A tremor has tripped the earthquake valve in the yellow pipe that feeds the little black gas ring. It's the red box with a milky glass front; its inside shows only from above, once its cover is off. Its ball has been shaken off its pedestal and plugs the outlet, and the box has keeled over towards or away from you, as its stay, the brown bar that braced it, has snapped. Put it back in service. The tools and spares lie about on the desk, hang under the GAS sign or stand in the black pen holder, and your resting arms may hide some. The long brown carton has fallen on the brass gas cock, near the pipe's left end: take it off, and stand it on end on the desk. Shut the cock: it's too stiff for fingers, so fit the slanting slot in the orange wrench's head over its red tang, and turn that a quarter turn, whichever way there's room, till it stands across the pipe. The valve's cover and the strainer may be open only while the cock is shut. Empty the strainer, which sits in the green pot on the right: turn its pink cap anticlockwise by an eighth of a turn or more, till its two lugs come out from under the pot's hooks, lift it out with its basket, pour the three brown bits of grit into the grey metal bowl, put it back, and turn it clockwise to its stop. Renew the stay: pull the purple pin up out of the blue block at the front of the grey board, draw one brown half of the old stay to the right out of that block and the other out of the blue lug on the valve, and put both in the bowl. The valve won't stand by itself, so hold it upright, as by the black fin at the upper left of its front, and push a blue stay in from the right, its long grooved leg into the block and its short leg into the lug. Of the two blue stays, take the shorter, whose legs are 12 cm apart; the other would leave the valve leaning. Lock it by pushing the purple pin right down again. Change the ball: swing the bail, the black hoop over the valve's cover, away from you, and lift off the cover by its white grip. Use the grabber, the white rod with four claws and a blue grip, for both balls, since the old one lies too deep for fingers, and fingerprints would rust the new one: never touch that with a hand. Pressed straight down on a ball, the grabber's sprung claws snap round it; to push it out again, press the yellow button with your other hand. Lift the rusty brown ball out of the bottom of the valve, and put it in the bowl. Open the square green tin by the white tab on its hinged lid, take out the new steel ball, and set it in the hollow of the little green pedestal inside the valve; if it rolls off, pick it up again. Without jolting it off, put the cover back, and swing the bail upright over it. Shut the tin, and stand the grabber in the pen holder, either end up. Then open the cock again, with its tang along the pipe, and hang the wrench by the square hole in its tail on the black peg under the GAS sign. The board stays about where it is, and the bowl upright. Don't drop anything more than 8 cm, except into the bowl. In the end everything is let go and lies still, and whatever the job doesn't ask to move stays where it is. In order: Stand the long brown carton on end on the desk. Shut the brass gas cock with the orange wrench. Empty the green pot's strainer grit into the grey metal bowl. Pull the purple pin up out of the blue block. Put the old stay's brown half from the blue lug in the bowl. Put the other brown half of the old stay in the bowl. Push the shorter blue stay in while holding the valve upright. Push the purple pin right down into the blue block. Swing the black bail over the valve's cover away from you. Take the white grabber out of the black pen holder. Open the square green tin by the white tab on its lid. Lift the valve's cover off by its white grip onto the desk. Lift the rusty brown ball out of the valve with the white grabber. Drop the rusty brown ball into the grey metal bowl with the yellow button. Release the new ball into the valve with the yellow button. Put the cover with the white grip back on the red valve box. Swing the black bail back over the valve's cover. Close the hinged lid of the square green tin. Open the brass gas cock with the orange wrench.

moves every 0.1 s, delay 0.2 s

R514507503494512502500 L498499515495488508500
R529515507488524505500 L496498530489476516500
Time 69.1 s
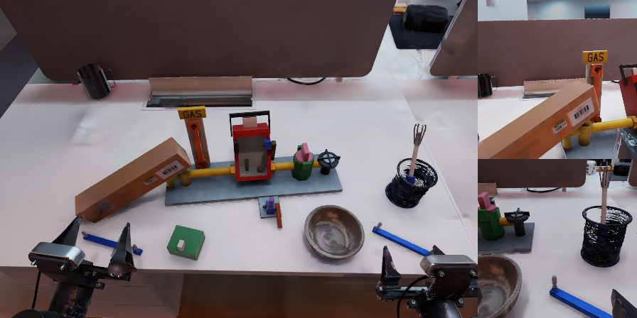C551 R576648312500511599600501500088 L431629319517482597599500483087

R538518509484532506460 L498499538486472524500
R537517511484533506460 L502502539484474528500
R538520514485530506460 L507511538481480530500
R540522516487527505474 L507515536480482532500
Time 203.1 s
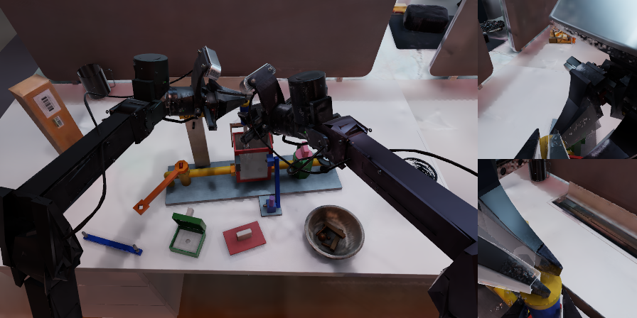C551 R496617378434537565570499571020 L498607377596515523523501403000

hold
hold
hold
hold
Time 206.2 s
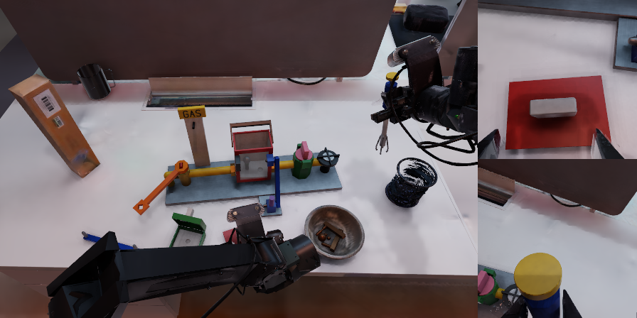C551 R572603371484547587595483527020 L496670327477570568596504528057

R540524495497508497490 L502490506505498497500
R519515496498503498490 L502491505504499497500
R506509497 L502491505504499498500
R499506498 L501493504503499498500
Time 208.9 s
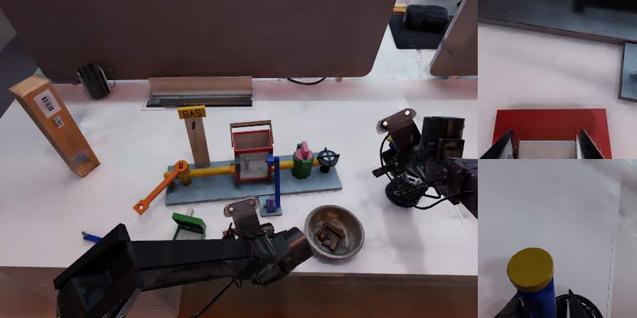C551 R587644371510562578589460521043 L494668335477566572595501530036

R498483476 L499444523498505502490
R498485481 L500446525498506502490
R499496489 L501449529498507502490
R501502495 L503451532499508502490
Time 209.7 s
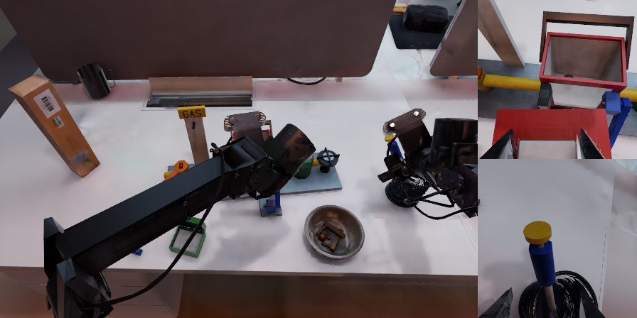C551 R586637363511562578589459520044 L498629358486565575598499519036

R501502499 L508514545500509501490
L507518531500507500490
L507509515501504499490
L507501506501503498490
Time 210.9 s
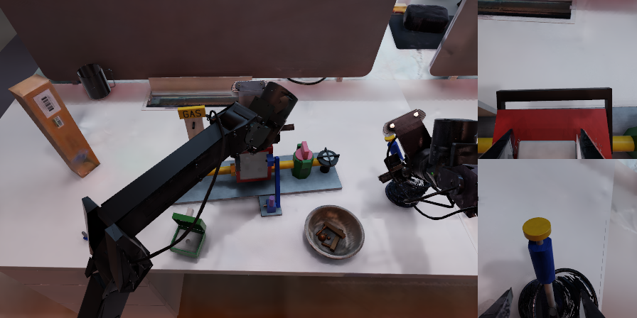C551 R586637362511562578589459520044 L501631379495565576600500507036

hold
R483494507500501501500 L501501501
R465489513 L501503503501500500490
R447483520501499507495 L501505502
R441482522502497511495 L500507501
R442485521502491523489 L499506500
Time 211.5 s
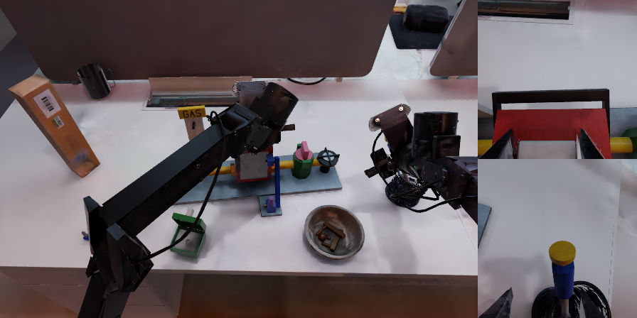C551 R577635366510563577589460521043 L501632380495565576600499507036

R444488518501486534491 L500503499
R451490516499483539495
R455489514498482539500
R457490512495481538500 L500501499500500500521
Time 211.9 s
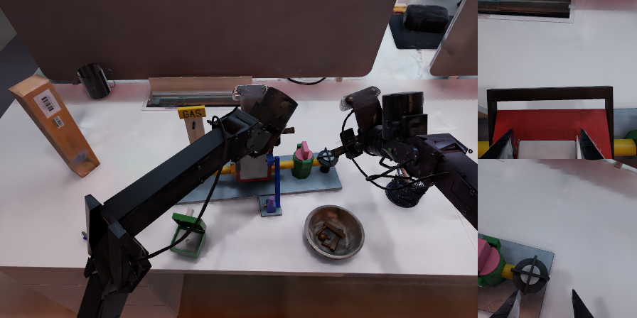C551 R556632374482560577594489531032 L501634380495564577600499507036

R458490511492481537500 L500501499500500500521
R458492510489479535500 L498492481496501501514
R459494509487478534500 L496483463492503501500
R460496508484476532500 L481492452480508502492
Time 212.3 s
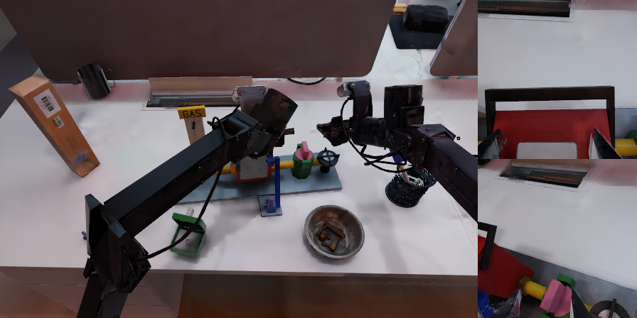C551 R539631381435545562576541550032 L501634379495565576600501507055

R461497507482475530500 L464507452469511502492
R462498506480474526500 L453524457464512503475
R462500506479472524500 L453529458465512504479
R469501504484477518500 L460532459468513503489
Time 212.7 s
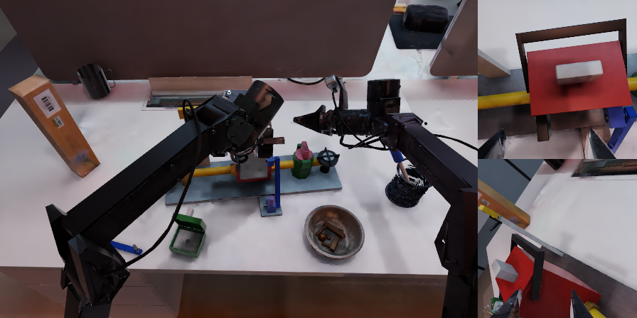C551 R527633387410526536543572554032 L492632364500582557600502496044

R478503502488483512500 L463534460469513502500
R489497500495491507500 L464538464471511502500
R497494497498495503500 L464540466472510502500
R500492497501497502500 L472534473478508502500
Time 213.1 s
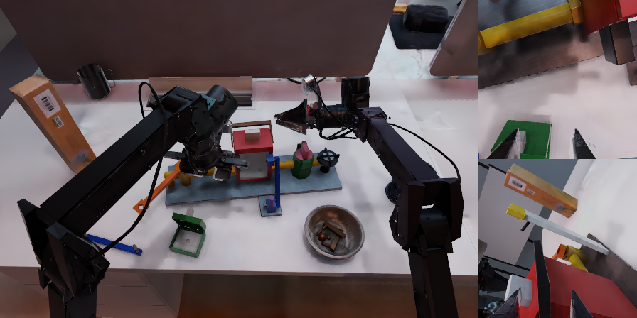C551 R516637391401510509512589544032 L474646350501599515598502480028

R501494497 L479527479483505501500
R501496497 L490516487490503501500
R501495497 L497507492495502500500
R501496498 L499502495
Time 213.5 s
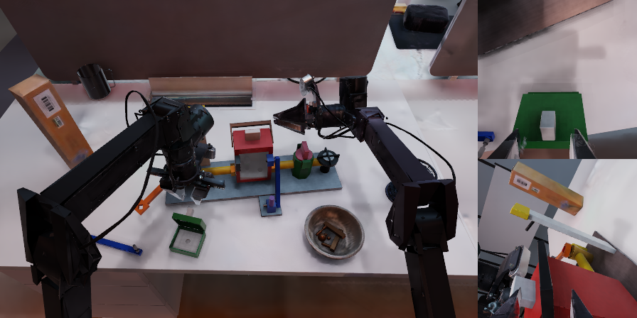C551 R516636391401509507511589544032 L465656344499600495597500474028

R501496499 L499501495
R500497499 L499500496
R500497499 L500500496
R500498500 L499500496
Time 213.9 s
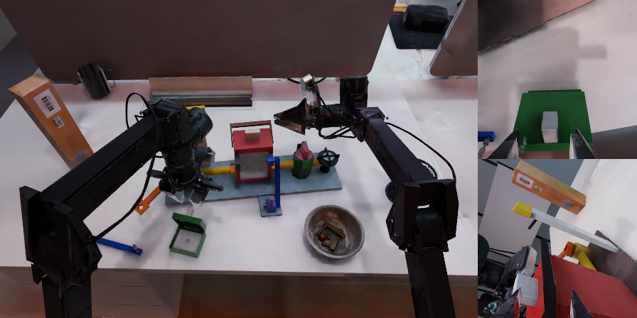C551 R516635390401508506510589545032 L465656343499600494596499473028

L499500497
hold
hold
hold
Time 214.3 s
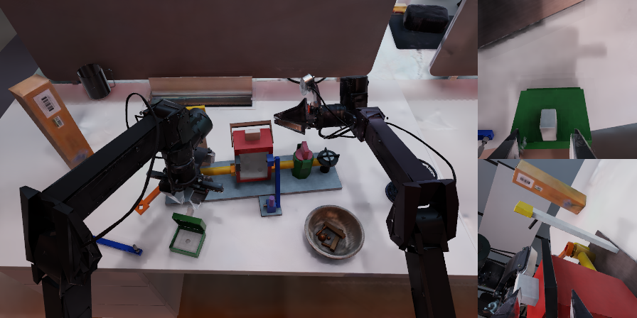C551 R516635390400508506510589545032 L465656343499600493596499473028

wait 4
R496501499501501500500 L500504498496500501500
R491502499 L499509496493500502500
R487504499 L498514496490500503500
R485506498 L498516496489500503500
R488506499499501499500 L498513498492500502500
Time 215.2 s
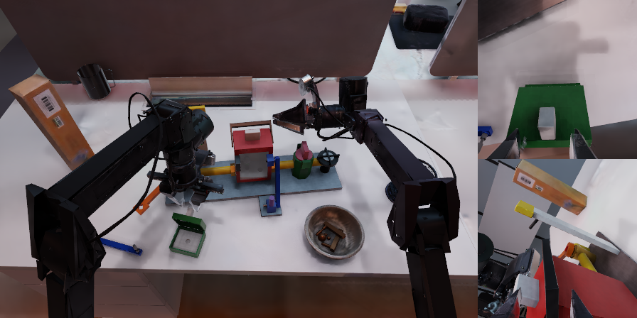C551 R514635390400507506509588547032 L464658341497599486596499473028

R491504500 L498510498494500501500
R495503501499501499476 L499505500497500501500
R498502501499501499476 L500503500
R499502501499501499488 L500502500
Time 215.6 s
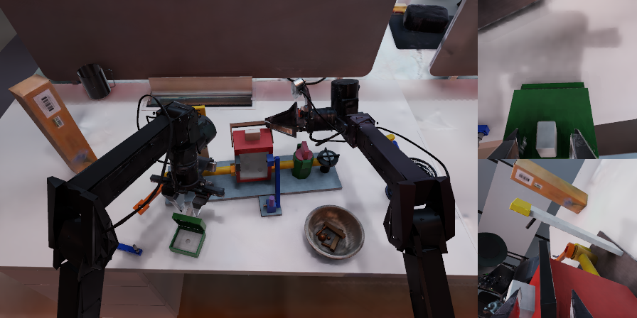C551 R510637389400508505509588546019 L464662341495598479596499473028

R499502501 L500502500
R499502501 L499502500
R499502501 L499502501
R499502501499501500504 L500502500499500500479
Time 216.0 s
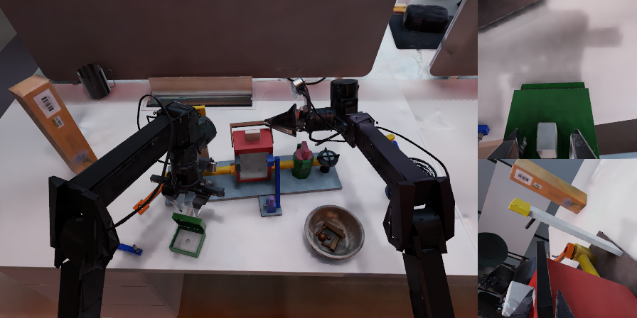C551 R510637389400508506510588546012 L464662341495598479596499473028

R499502501 L500501500500500500479
R499501501499501500490 L500501500500500500490
hold
R499501501500501500504
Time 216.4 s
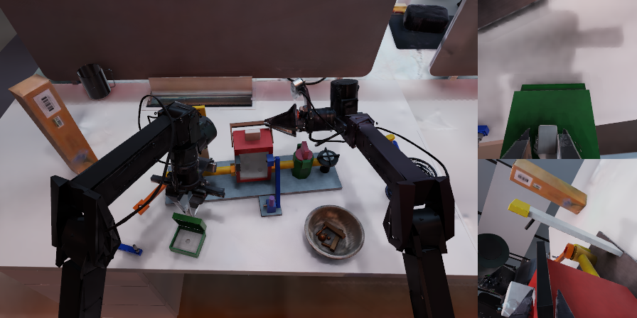C551 R510637389400508506510588546012 L464662341495597478596499473012

hold
R500496499513501501500
R500490497525500502500
R500488494533500504500 L501500501510500498490
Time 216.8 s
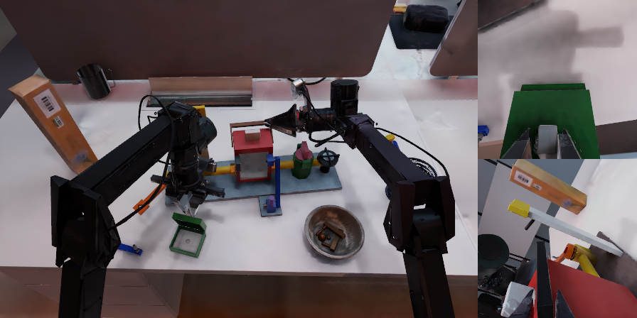C551 R510637389401508507510587548012 L464662341495597478596499473012

R500487492536500504490 L502500502520499495490
R501487491538500504490 L501500500526499494504
R501489489537499504504 L500499499529499493500
R501490488537500504500 L500499497529498493490
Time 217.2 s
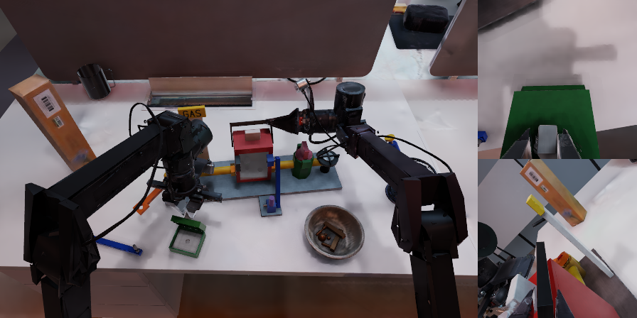C551 R510633386400501509508562578012 L463662338500600496596499473012

R501492486537500504500 L500499497529498493490
R501494486536500504500 L500500496528498493504
R501495486535500504500 L500500496528498493500
R501498489528500503500 L500500495528498493490
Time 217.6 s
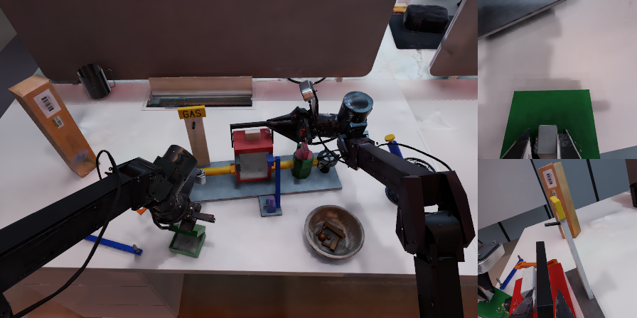C551 R511630381400494508506523597012 L462662334510594531596499473012

R500500491520499502500 L500500495528498493490
R500500495512499501490 L500500495528498493504
R500500497506500501490 L500499496529498493500
R499500498504500500520 L500500495529499493490
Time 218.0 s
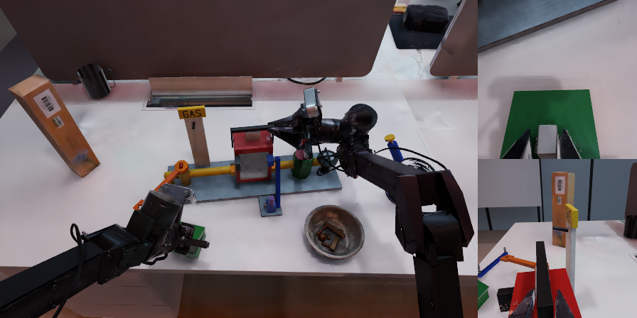C551 R511630378401491506506499600012 L461664330518577562596500473012

R499501498504500500520 L500501495528499493490
R510501500502501500515 L499504495521500495504
R522500503501502501500 L499507494514500497500
R533495501501515500500 L500505497507500499490
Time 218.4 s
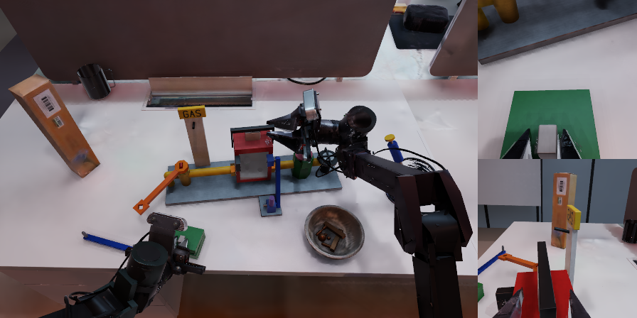C551 R511630378401490506506496600030 L460667326523551583596500473012

R538494497500527500500 L500502499
R529491496501526500500 L500501499500500500517
R520491496502520500500 L500502499499500500517
R510499498500511499500 L497490501494503506512
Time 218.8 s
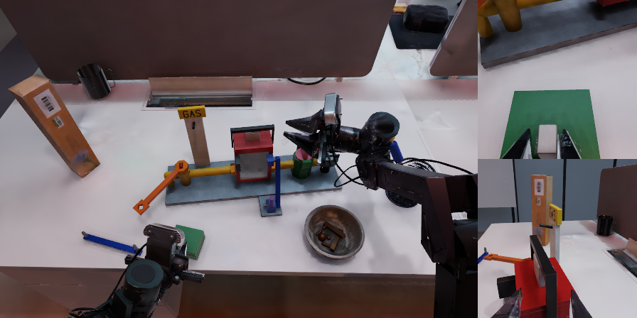C551 R522627376404490526527497596031 L460668326523546586596500474014

R505501501500505499500 L494476504490506512500
R503503502 L486481516481509521500
R502503501 L479495526473512528500
R502502501 L476499531468516525507
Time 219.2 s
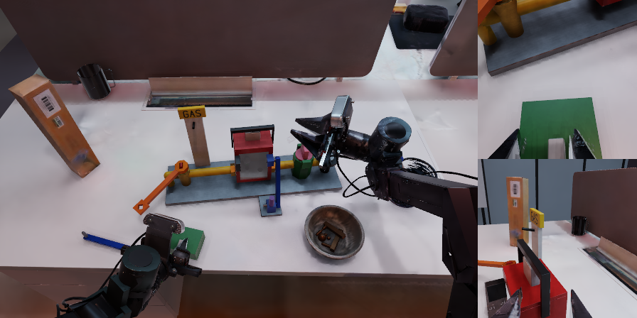C551 R525626375408490539539495592031 L457662329520559578594510468027

R502502501 L475497532465517521507
R502502501 L475495534463517513500
R501502501 L475493536462517507500
L479493532471513501500
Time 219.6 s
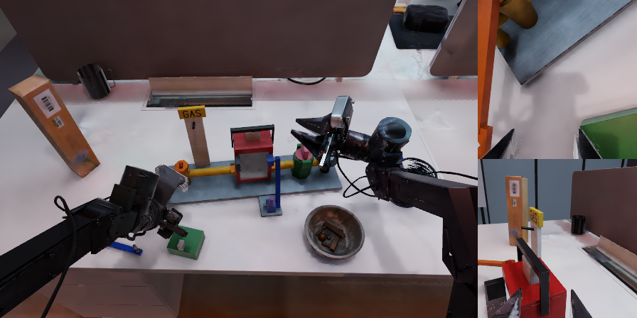C551 R525626375408491539539495592031 L449660343510587549584519449033

L484494527480508497500
L493496513489504497500
L500498501495503498500
L502497497
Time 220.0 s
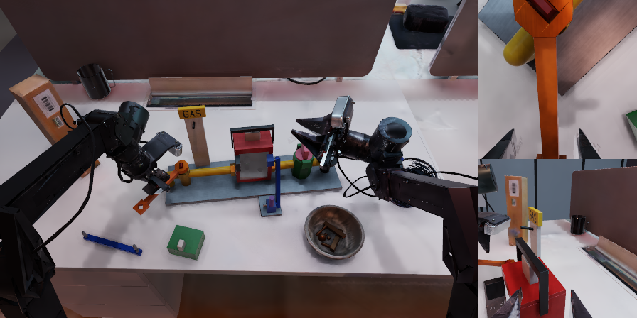C551 R525626375408491539540495592031 L441658359512598516577501436033

L503497500
L502498500
L502498500
L502498500
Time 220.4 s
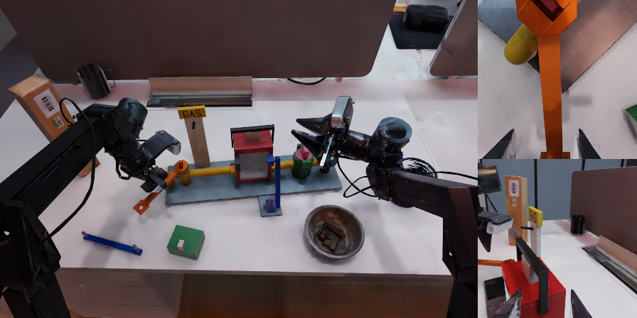C551 R525626375408491539540495592031 L441657358512598514576500435034

L501499500
hold
hold
hold
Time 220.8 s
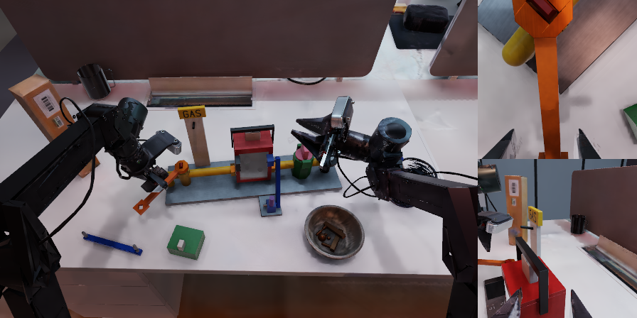C551 R525626375408491539540495592031 L442657358513598514576499435034

R497523493496498493469 L501508503
R495548486492497486469 L503516505501500500500
R491560479490496482484 L503520505
R488557477491495481500 L502517503
R488531485496497489500 L501509502501499501472
